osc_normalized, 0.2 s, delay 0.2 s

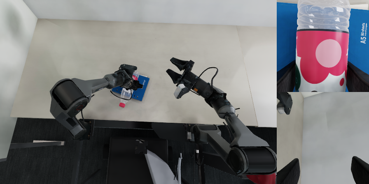R 269 -127 272, 66 74 -12, 25 -6 97, 67. L 257 64 50, 21 -10 -97, -25 -97 5, 60. Camera -41 15 878, 29 0 -96, 3 -100 1

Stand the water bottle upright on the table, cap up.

[0.001, 0.018, -0.057, -0.053, -0.001, 0.044, -0.32, 0.070, -0.094, 0.110, -0.083, 0.043, 0.061, -0.07]
